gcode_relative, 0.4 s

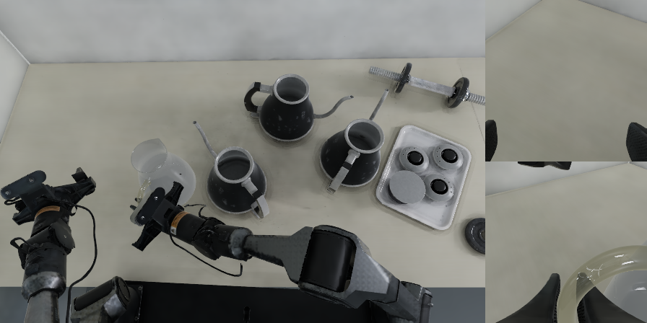R 207 271 129, 38 84 -39, 90 -43 -6, 13. L 239 441 180, 71 42 -57, 51 -86 0, 98. Camera 4 -2 869, 40 4 -92, 3 -100 -3

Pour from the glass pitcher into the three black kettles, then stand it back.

T1 G91 G1 X-44.9 Y-29.2 Z27.8 A0.5 B4.2 C2.2 S0.0
T2 G91 G1 X0.0 Y0.0 Z0.0 A0.0 B0.0 C0.0 S98.8
